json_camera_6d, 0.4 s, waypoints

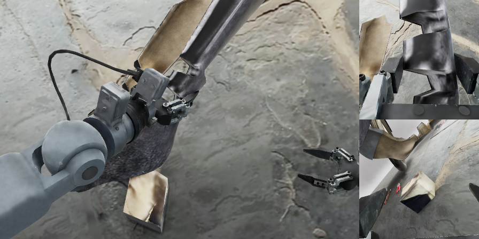R 262 92 1241, -95 -22 22, 30 -47 83, 101. L 7 -63 1086, 56 -39 73, 79 51 -34, 57. Camera 1428, 0 -30 -95
{"right": {"position": [0.262, 0.092, 1.241], "rotation": [0.076, -0.857, -0.510, 0.302, -0.468, 0.831], "gripper": 0.101}, "left": {"position": [0.007, -0.063, 1.086], "rotation": [0.242, -0.767, -0.595, 0.790, 0.512, -0.339], "gripper": 0.057}}

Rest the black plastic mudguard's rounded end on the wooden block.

{"right": {"position": [0.194, 0.083, 1.221], "rotation": [0.356, -0.917, -0.177, 0.125, -0.141, 0.982], "gripper": 0.101}, "left": {"position": [-0.042, -0.083, 1.008], "rotation": [-0.185, -0.854, -0.487, 0.784, 0.171, -0.597], "gripper": 0.016}}
